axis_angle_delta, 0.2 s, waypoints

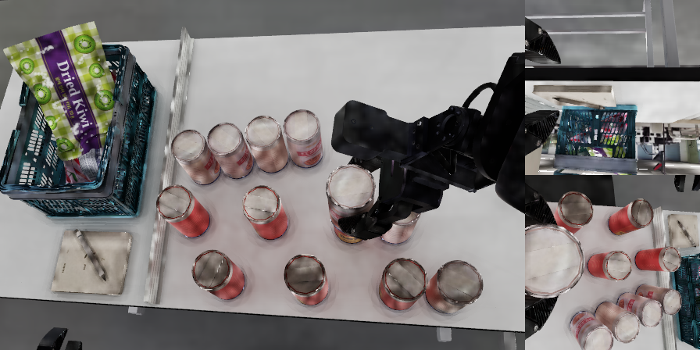R 373 -218 213, 7 52 -85, 99 -15 -1, 64. L 183 289 32, 95 -4 -31, 31 -2 95, 54. Camera 145 -206 866, 38 16 -91, 3 -99 -16

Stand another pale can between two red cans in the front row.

right position: -3.2 0.0 -0.1; rotation: -0.02 -0.24 0.97 2.1; gripper: 4.8
left position: 0.0 0.0 0.0; rotation: 0.21 -0.97 -0.15 0.1; gripper: 5.5
